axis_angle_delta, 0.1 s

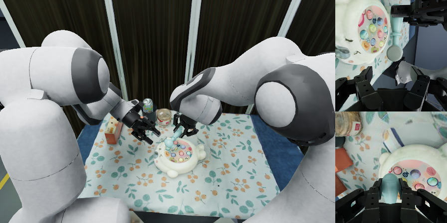R 471 -9 128, 5 38 -92, -54 -77 -35, 28. L 404 104 161, -40 -78 -48, -10 -49 87, 68. Camera -134 37 822, 73 1 -68, 3 -100 1

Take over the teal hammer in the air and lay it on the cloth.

right position: -1.2 -5.0 -0.2; rotation: -0.92 0.28 0.25 4.2; gripper: 0.0
left position: 1.0 2.2 1.9; rotation: -0.57 0.58 -0.59 1.1; gripper: 6.8
